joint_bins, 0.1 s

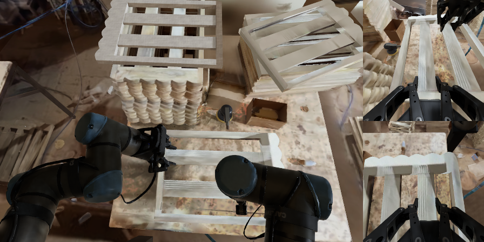R joints -12 -109 -92 -84 85 167, 266 34 145, 0 -29 -96, -100 -1 0, 50. L joints -75 -77 -134 -68 57 106, 366 259 145, 1 -58 -81, -100 -2 0, 50. Camera 194 203 829, 40 4 -91, 5 -100 -2

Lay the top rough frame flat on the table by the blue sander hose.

129 126 129 129 128 129 31 130 127 127 128 129 132 30
